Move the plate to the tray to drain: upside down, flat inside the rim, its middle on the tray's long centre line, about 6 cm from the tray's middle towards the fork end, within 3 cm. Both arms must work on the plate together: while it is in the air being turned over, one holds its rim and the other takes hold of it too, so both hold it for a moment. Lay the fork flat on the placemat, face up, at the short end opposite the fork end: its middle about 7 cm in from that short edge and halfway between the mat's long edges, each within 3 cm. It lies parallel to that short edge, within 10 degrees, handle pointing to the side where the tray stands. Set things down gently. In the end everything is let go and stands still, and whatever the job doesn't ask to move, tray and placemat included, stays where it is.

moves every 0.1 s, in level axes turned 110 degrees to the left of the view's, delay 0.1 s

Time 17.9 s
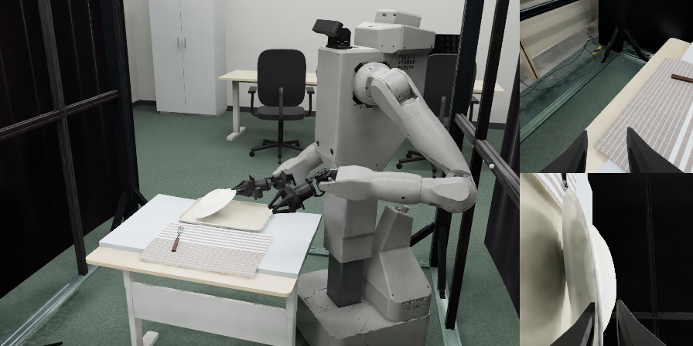C562 R573668325504512599510401512022e609635173 L454640325500537593600498501031e394622185

R500528490481500505521
R501529491481500505515
R500529493482500505520
R500529495482500505513
R500525498484500505514
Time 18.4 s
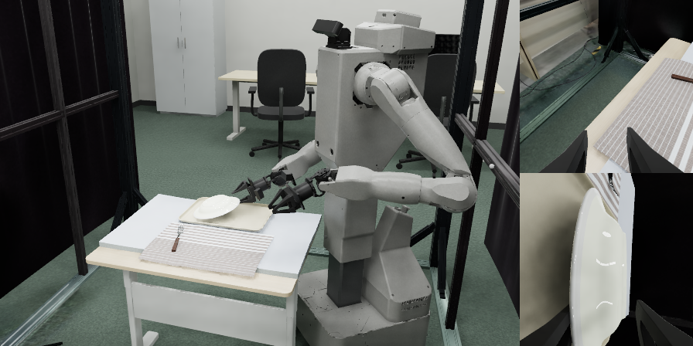C562 R573680322503541591517410540054e612634174 L454640325500538593600498501031e394622185

R500520500487500504507
R500516498491500503500
R499514495494500502500
R498512489495500501500
R496512484496500501500
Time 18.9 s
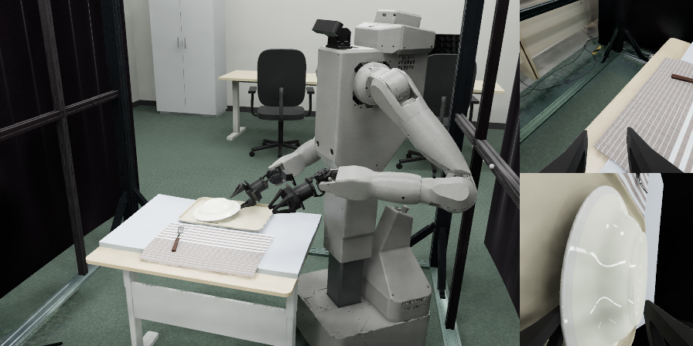C562 R573683323502549587520414548061e613634176 L454640325500538593600498501031e394622185

R495510481496500501500
R495511479496500501500
R493505474496500502500
R492498469496500502500
R490485482488501501484
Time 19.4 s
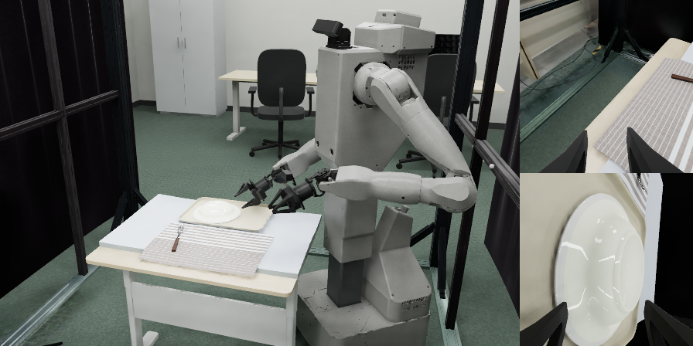C562 R570679316501548588520414547061e614634175 L454640325500538593600498501031e394622185

R490478498480503500484
R488471523484502501492e501516543
R487472536489502501500e489522549
R485487531488503501500
R477496527486502502500
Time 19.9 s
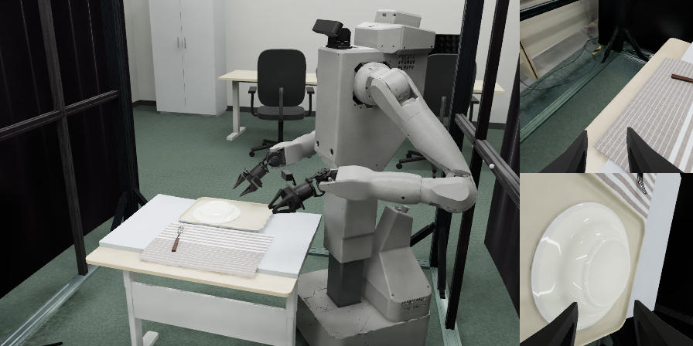C562 R566667323506567574521427565045e614637187 L454640325500538593600498501031e394622185

R480498531487502501500e472521550
R481498536487502501500e463522552
R476497538488503503500e457521553
R474500535488501503500e461515552
R476502534489501502500
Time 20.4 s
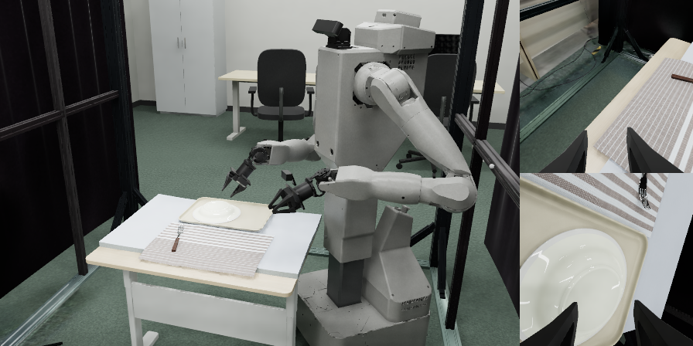C562 R559664338509579561524439575045e602644210 L454640325500538593600498501031e394622185

R476505531489501502500
R476506531489501502500e458505543
R479507531489502502500e451504539
R475509531488502503500e449502540
R467514528486500503500
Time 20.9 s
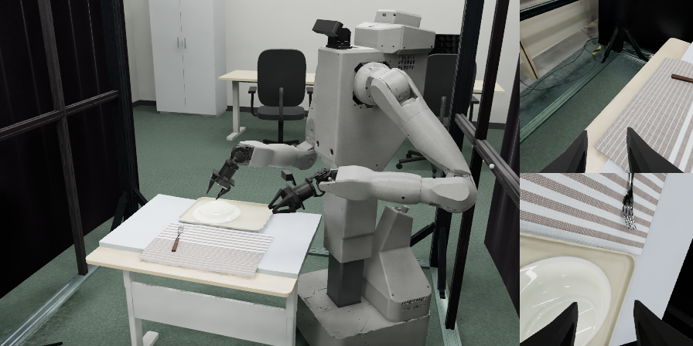C562 R552665355512586549527450582045e586646231 L454640325500538593600498501031e394622185

R472507531489500502500
R476508531490501502500e463490541
R480511529489501502500e460489538
R477514527488501502500
R467517524486500503500
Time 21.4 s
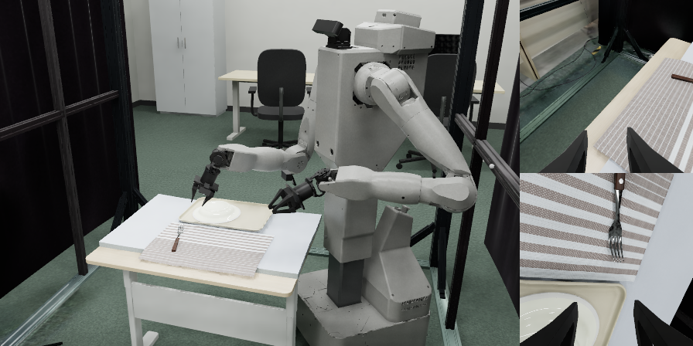C562 R544668372513592537529461587045e569641252 L454640325500538593600498501031e394622185

R473514527487501502500
R477512529488502502500
R478516526487502502500
R478519522486502502500
R479518517487501502500
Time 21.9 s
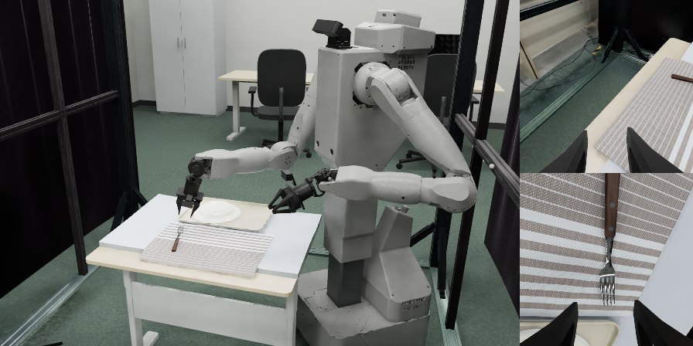C562 R535674387514597520531476592045e558630271 L454640325500538593600498501031e394622185

R482514512489501503500
R486515505489501503500
R489517500489501502500
R491518497490501502500
R491515496491501502500
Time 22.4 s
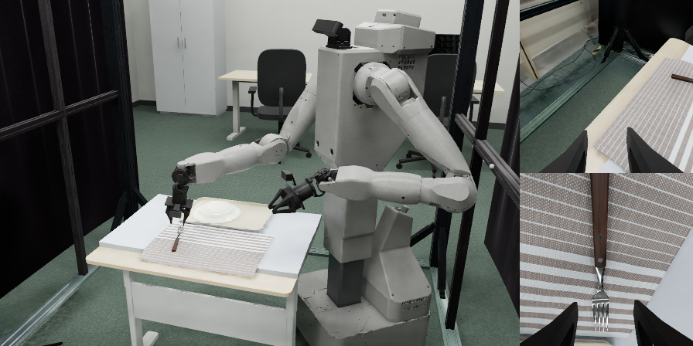C562 R531679393514599508534487593045e551618284 L454640325500538593600498501031e394622185

R492512495492501502500e499485514
R491511495493501502500e500485514
R495511496493501501500
R498511496493501501500
R496510495493501502500
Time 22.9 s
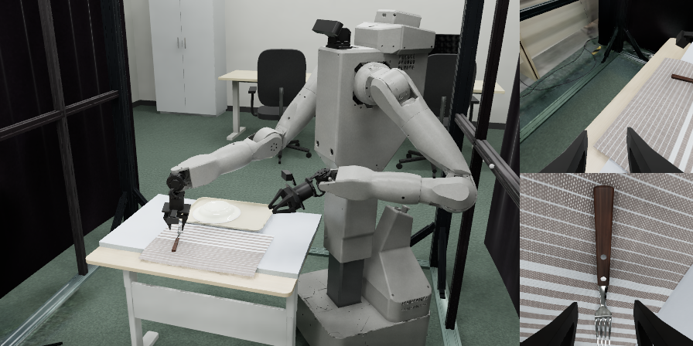C562 R530683395514599502535493594045e548611290 L454640325500538593600498501031e394622185

R495507493494501502500
R492505491495500502500
R492505491496500502500
R494506490496500502500
R496506490496501502500
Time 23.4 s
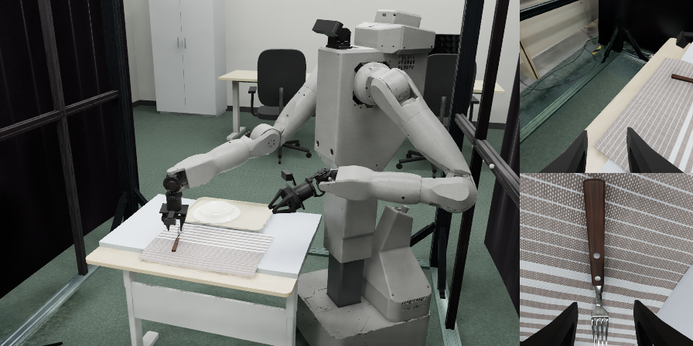C562 R530683396514599500535495593045e547607292 L454640325500538593600498501031e394622185

R496506490496501502500
R498505493
R499504496
R500502497
R499501498
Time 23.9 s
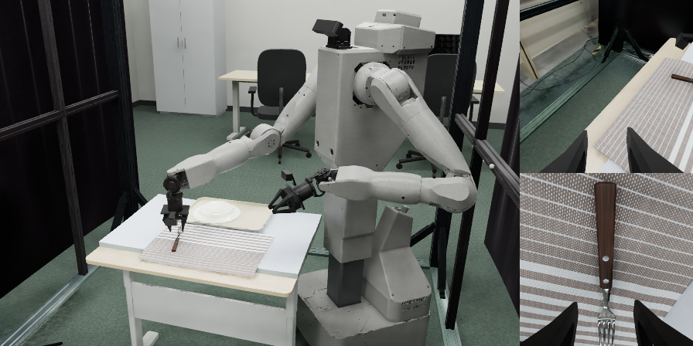C562 R529684394513599497536498593045e547607292 L454640325500538593600498501031e394622185

hold
hold
hold
R496514502500499501500
R493526505
R492521499
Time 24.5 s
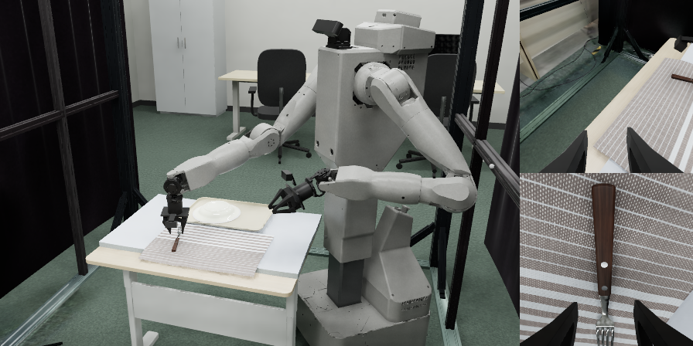C562 R529691394512599497536498593045e545604294 L454640325500538593600498501031e394622185

R492509502
R494506505
R497502502500500501491e494479510
R498500502500500500491
R499502500499500500486
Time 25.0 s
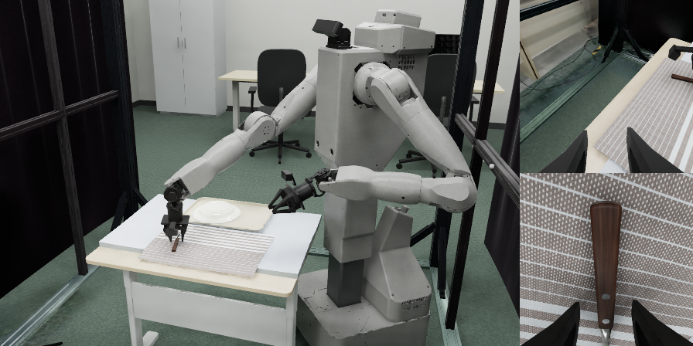C562 R527693396511599499535497594035e540592300 L454640325500538593600498501031e394622185

R499503499499500500491
R499502499499500500495
R499502499
R499502499
hold
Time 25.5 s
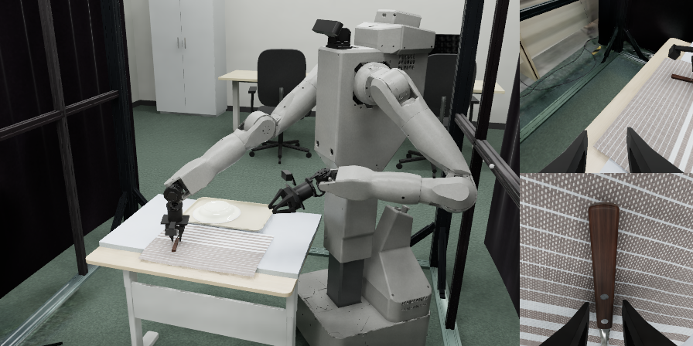C562 R527694395511599499535497594026e540592300 L454640325500538593600498501031e394622185

R500501500499500500492
R500500500499500500492
R500500501499500500477
R500500501499500500482
R500500501499500500487
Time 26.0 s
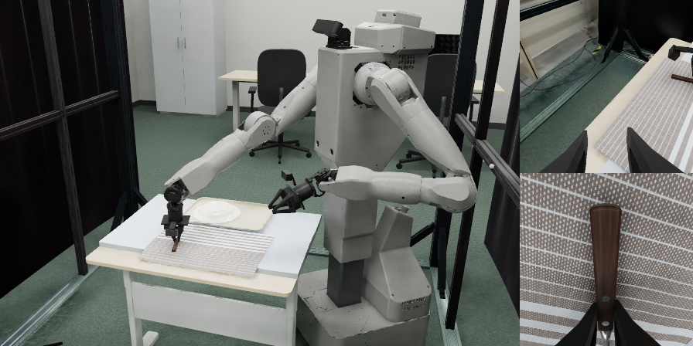C562 R527694395511599499535497594013e540590301 L454640325500538593600498501031e394622185

R500500501499500500487
R500500501499500500487
R500494501
R500487501
R500477500
R500465500e481424522
R498467504e485444515
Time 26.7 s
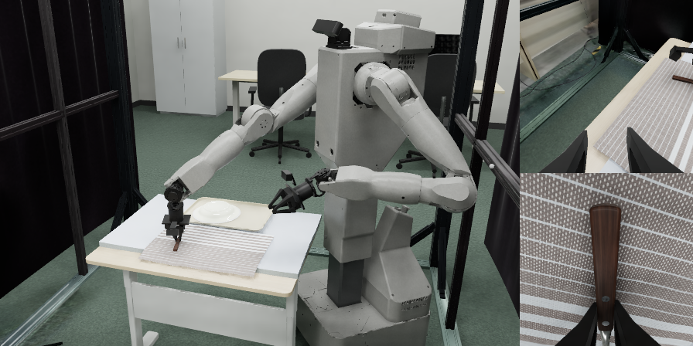C562 R527692393510599495536501593013e538581304 L454640325500538593600498501031e394622185

R498473506e489463508
R499483506
R500495504
R502504496
R501503497
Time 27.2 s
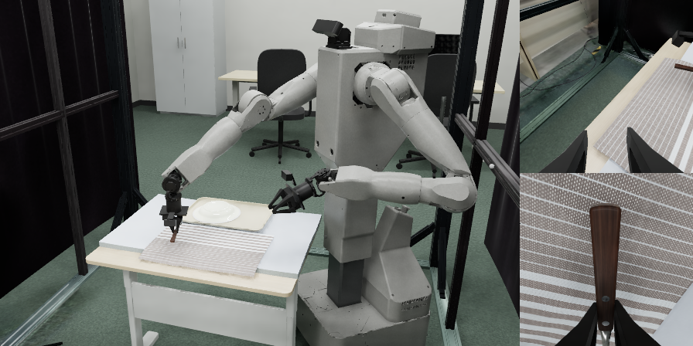C562 R526684395510599498535498594013e535570307 L454640325500538593600498501031e394622185

hold
hold
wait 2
R500497500495494498490
R500495499491489497490
R498497499492485498490
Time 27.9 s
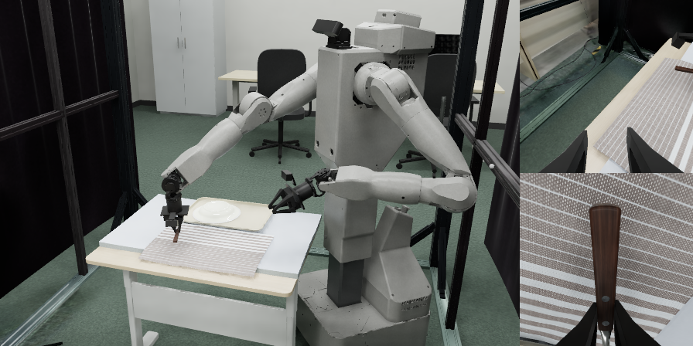C562 R524681395513599492527504596013e535575306 L454640325500538593600498501031e394622185

R499503492490484500490
R505504492492485500490e507521493
R503500494494485500490
R498494496495484500490
R495491496495483501490
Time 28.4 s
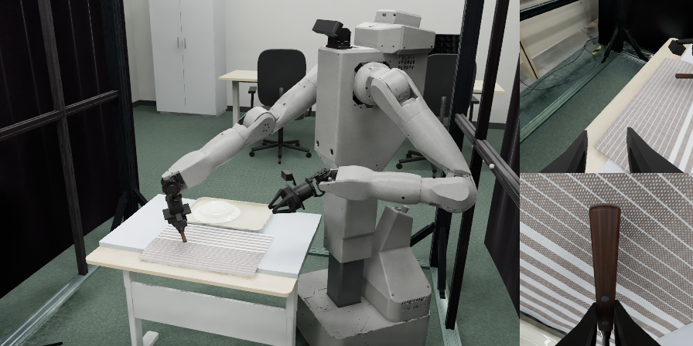C562 R525683390516597483500518598013e537586302 L454640325500538593600498501031e394622185

R494493493497482502490
R491494490499480503490e532564473
R487491483499477504490e546589462
R486489483501473505490e564614452
R484489476501470506490e581640442
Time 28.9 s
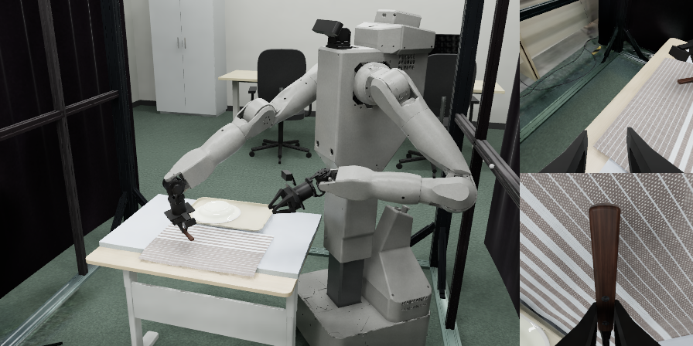C562 R523682387518597484477520595013e533575305 L454640325500538593600498501031e394622185

R478491470501467508490e593670428
R471495463502463509490e600698415
R465495460504461511490e604720402
R463496458507459512490e606737390
R463494458511457513490e608748380
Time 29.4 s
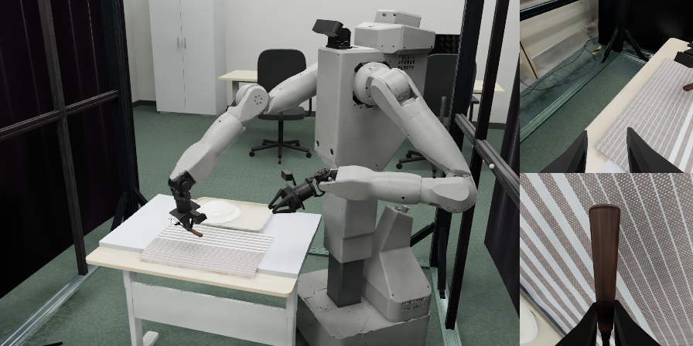C562 R521682381519597483454524585013e538561310 L454640325500538593600498501031e394622185

R465492456515457514490e609756371
R470491455519460514490e610762362
R482491456523469514490e615766356
R488491456528475516490e626770351
R493491453530473517490e640772349
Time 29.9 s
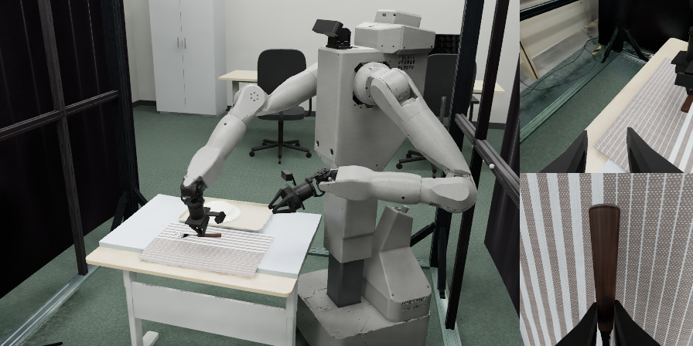C562 R508684372520596480419527551013e540561311 L454640325500538593600498501031e394622185

R494489450533474519490e656774347
R494489446535473521490e670774347
R494489441538468521490e679774345
R495488439542468520490e686773345
R494488435545465521490e693771345
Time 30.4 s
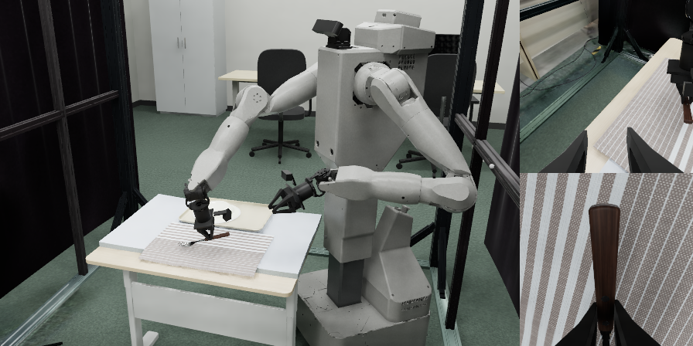C562 R504685366514595473407522530013e537562310 L454640325500538593600498501031e394622185

R491487431547461521490e700768347
R492487430551461520490e706764349
R493486435553465519490e709760352
R493486434553465519490e711758355
R493486435553465519490e712756357
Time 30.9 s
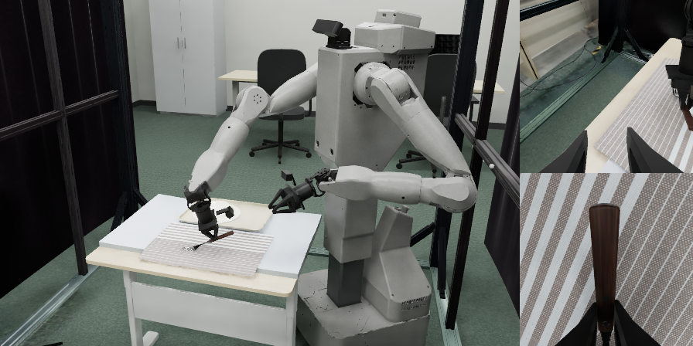C562 R502686363511594468404518520013e537563310 L454640325500538593600498501031e394622185

R493486435553465519490e714753359
R493485435553465519490e715751361
R493485436553465519490e716749363
R493485436553465519490e717748365
R493484436553465519490e718746366
R493484436553465519490e719745367
R493484436553465519490e720743369
R494484436553465519490e720742370
R493484436553465519490e721741371
R494484437553465519490e721740372
R500500500500500500490
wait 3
R501499502e500500500
R504498508501502500490e500502500
R508496515501505499490e501505499
R513492525502508499490e502508499
R516489533503510500490e502510499
R519485537504510500490e503511498
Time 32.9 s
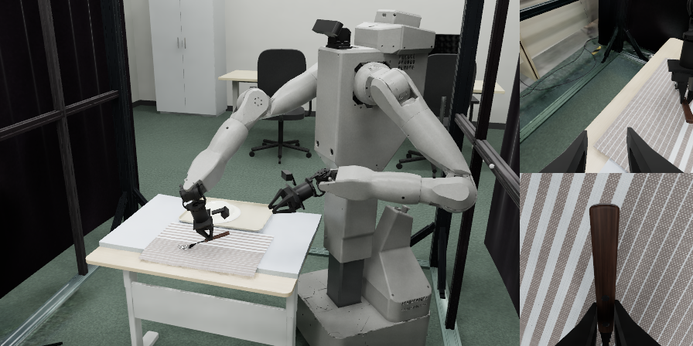C562 R504684370508595469406517529013e537566309 L454640325500538593600498501031e394622185

R519481540504511501490e503513498
R521477542505511502490e504515497
R520474543506511503490e505517497
R518470541506510503490e505518496
R514466540506508505490e505521495
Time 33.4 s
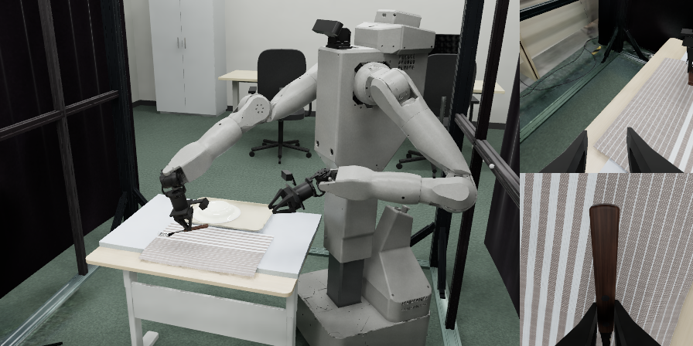C562 R511672389498597476412510547013e537572307 L454640325500538593600498501031e394622185

R512465535507506505490e505521495
R509461532507505506490e506520495
R507452533508505507490e507523494
R507439537510505508490e509530492
R507427542512505509490e512539489
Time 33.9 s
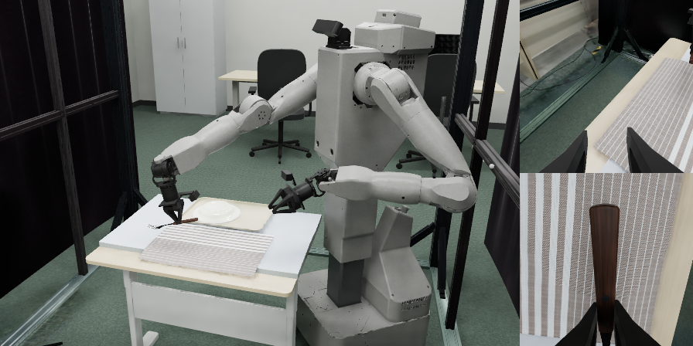C562 R511666395491598480414503550013e535572306 L454640325500538593600498501031e394622185

R507420543514504510490e517551486
R508420540514504510490e523563484
R506422536514503509490e529575483
R504428530512502507490e537589482
R502445521509500505490e545607481
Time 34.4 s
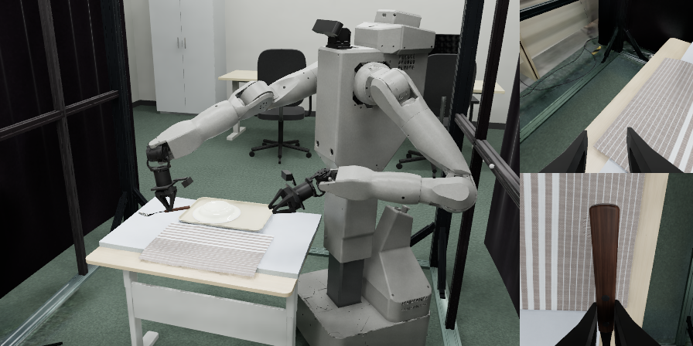C562 R512647405481598492416488553013e529559307 L454640325500538593600498501031e394622185

R500470509505499503490e553628481
R500492501e556647480
R505505495e556658480
R504503498e556660480
R502498500e556659480
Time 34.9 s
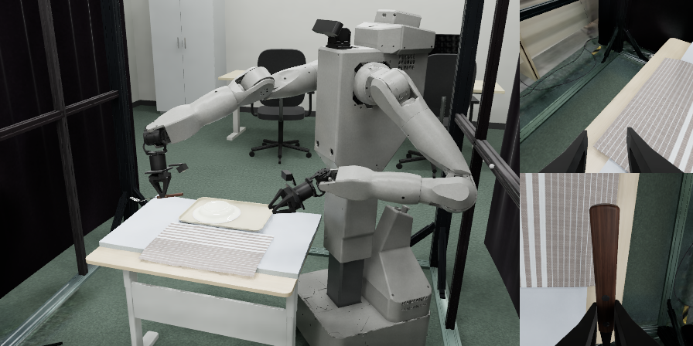C562 R512639407479598496416484552013e527548307 L454640325500538593600498501031e394622185

R501498501e556658480
R500498501e556659480
Re556659480
R500499501e503497501
R501499503501499500490e504499502
R502499507502499499490e505504502
R503498510503498498490e507508502
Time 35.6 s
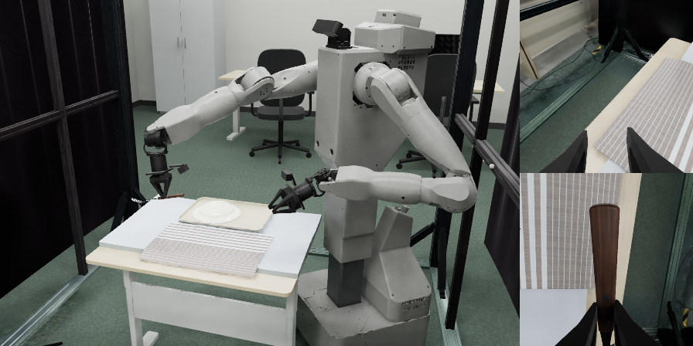C562 R510638408479598497415483550013e528549308 L454640325500538593600498501031e394622185

R505499512503498498490e510512503
R509503513503498498490e513516504
R510505515504498498490e516519504
R509504516505498498490e517521504
R508503516505497497490e518523503
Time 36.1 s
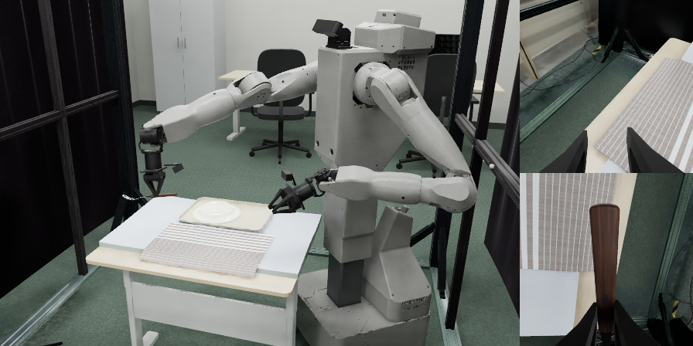C562 R512637415482598503412483544013e533555309 L454640325500538593600498501031e394622185

R507503516505496497490e520525503
R506505515506495497490e522528502
R510508512506496496490e520529500
R508509508506495495490e520529499
R504507508507493495490e525532498
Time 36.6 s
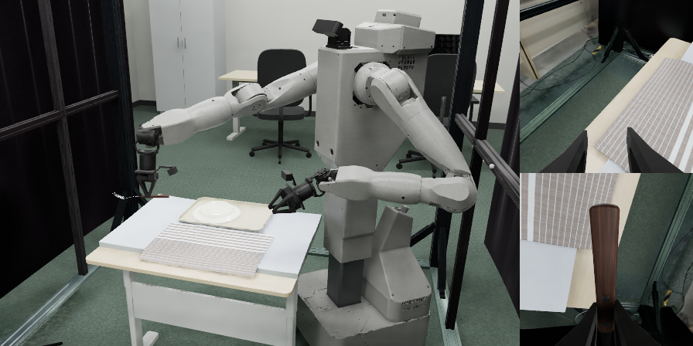C562 R515638421489599511407486535013e543568310 L454640325500538593600498501032e394622185

R500508504507493497490e526533497
R504513498506494495490e526533495
R501517493505493496490e528536493
R498519487505491495490e527534491
R496517484505491495490e529534490
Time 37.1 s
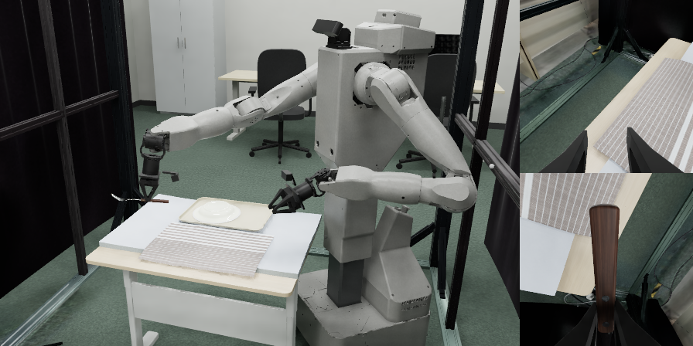C562 R512642420493598520403489520013e555584307 L454640325500538593600498501032e394622185

R493518479505490495490e530533488
R493520474504491496490e530533486
R492522468504491497490e531533484
R491523462503490497490e531532482
R490524457503489497490e530531481
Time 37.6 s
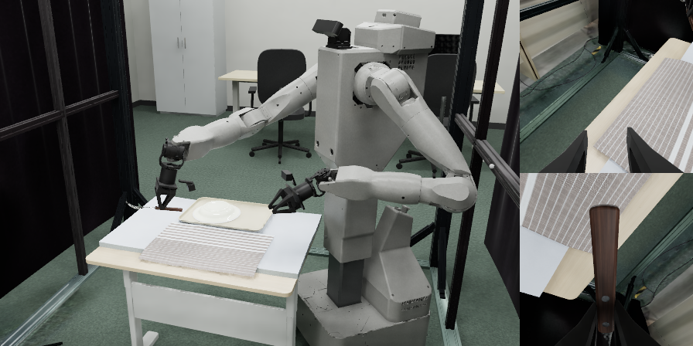C562 R506651406496596527400496502013e568598301 L454640325500538593600498501032e394622185

R490523454502490497490e529529480
R490523451502490498490e527526479
R490521449501490498490e527524479
R490520447501490499490e526522479
R491518446501491499490e525520479
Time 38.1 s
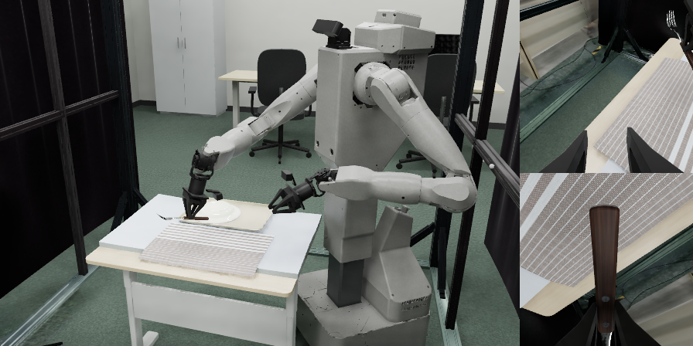C562 R499661381495596529402500483013e581611291 L454640325500538593600498501032e394622185

R492516446500491500490e524519478
R494514447500491500490e522517479
R495512449500492500490e521515480
R497510452500493500490e519512482
R497508457499494501490e516511484
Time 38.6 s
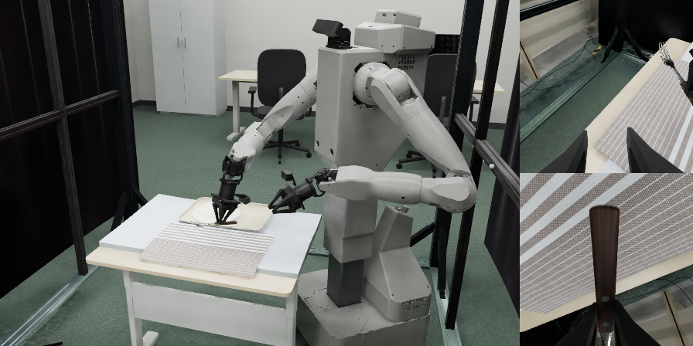C562 R494667355491596528406500467013e591619282 L454640325500538593600498501032e394622185

R498506463499495501490e514509485
R499505468500496500490e512507488
R500503475500497500490e510505490
R500501482e508504493
R502501491500499501490e505502495
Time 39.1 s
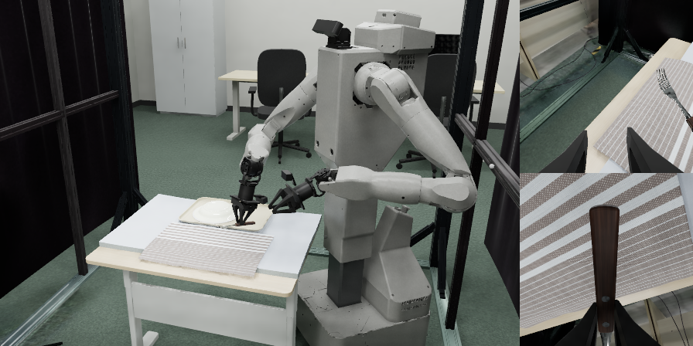C562 R493670339488596525408499460013e596622277 L454640325500538593600498501032e394622185

R502500498e503501497
R502499502
R502499503
R501498503
R501499503
R501499502
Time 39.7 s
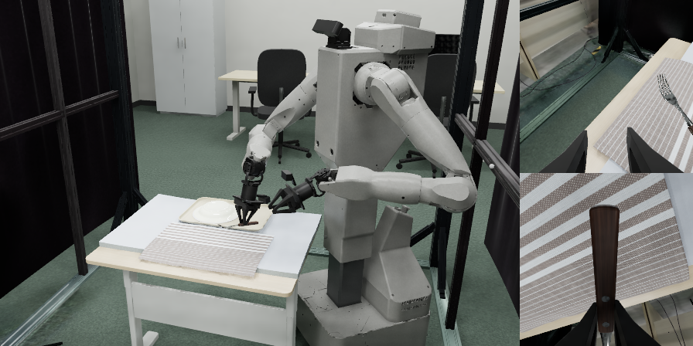C562 R493670338487596525408498460013e597622276 L454640325500538593600498501032e394622185

hold
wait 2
R500510496499493499490
R499519491498485498490
R500525489497482496490e510480519
R502524492497483496490e510473525
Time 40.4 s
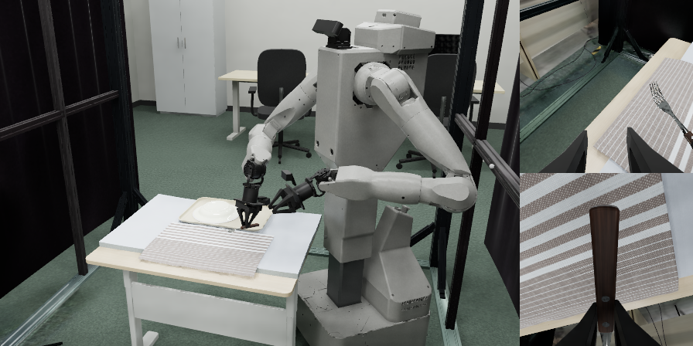C562 R492677332485597519416498445013e598619278 L454640325500538593600498501032e394622185

R503517503499481497490e509460537
R505510512501482497490
R504511512500482497490e499452541
R503513509499482496490e493456537
R501515510499488496490e487471527
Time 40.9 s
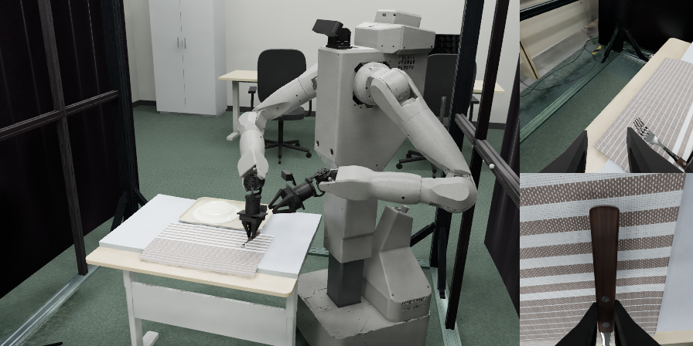C562 R494688329484598509436497423013e600607290 L454640325500538593600498501032e394622185

R499514511499494495490e483485517
R496509508
R496509502
R499508498
R500506500
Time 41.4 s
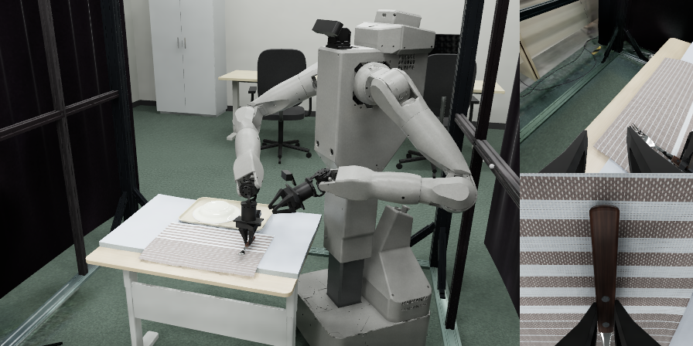C562 R493693333488599507441499420013e596601296 L454640325500538593600498501032e394622185

R500503500501501500515
R501503500501501500515
R500503499500500500514
R500501499
hold
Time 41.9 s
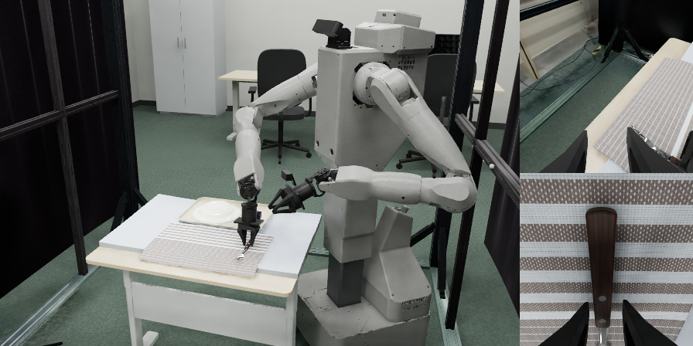C562 R493693332488599508440499420027e597601295 L454640325500538593600498501032e394622185

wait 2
R500490501
R500480501501500501500
R500464499503500504500
R500450501504500506500
R505447504505501506500e527472507
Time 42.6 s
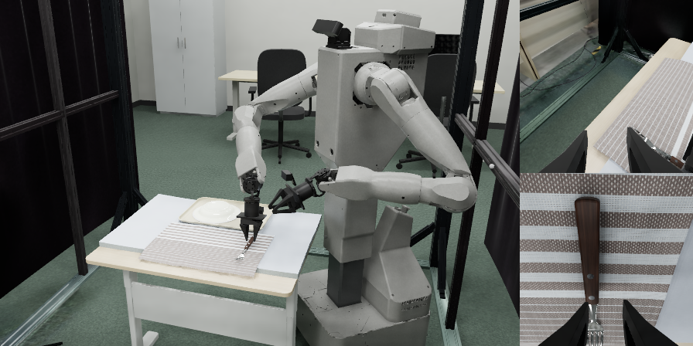C562 R492682330484598510441499419027e600598296 L454640325500538593600498501032e394622185

R505447504505501506500e525470507
R503465504504500504500
R501485503
R502501501
R501504497
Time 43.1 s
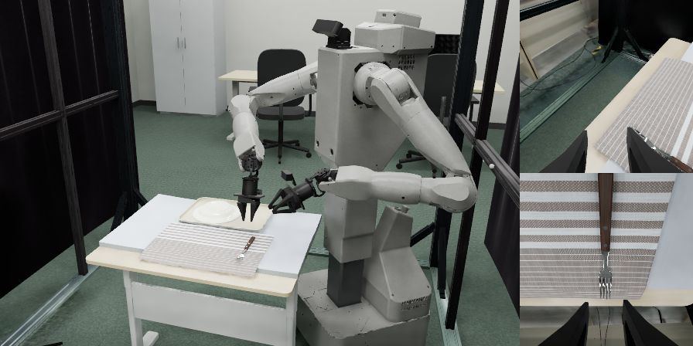C562 R493668333478596516440500420027e608590298 L454640325500538593600498501032e394622185

R500501498
hold
hold
hold
hold
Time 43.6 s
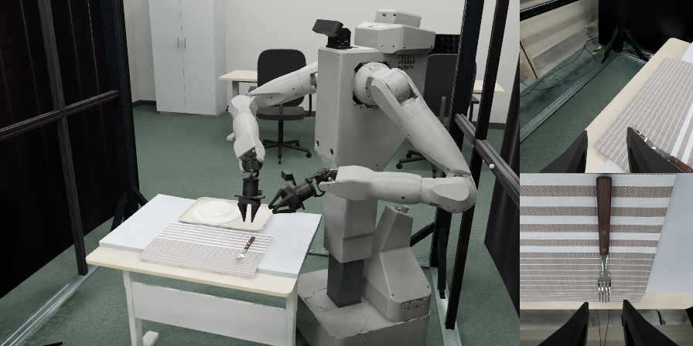C562 R493668332478596516440500420027e608591297 L454640325500538593600498501032e394622185

hold
hold
hold
hold
hold
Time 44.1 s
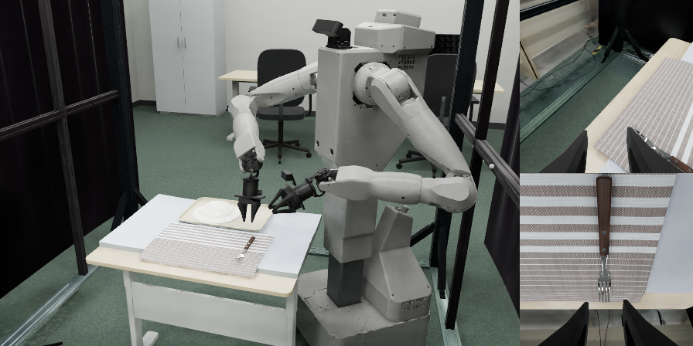C562 R493668332478596516440500420027e608591297 L454640325500538593600498501032e394622185

hold
hold
hold
hold
hold
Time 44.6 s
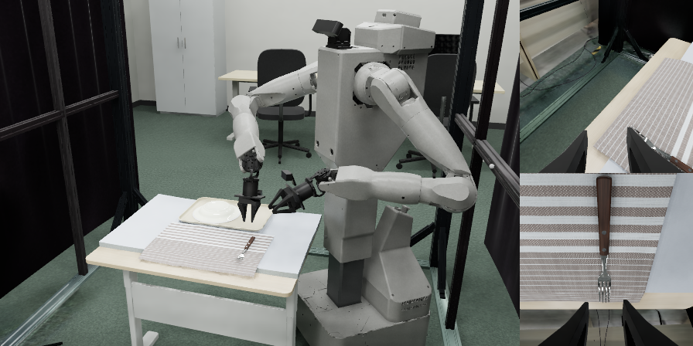C562 R493668332478596516440500420027e608591297 L454640325500538593600498501032e394622185

done
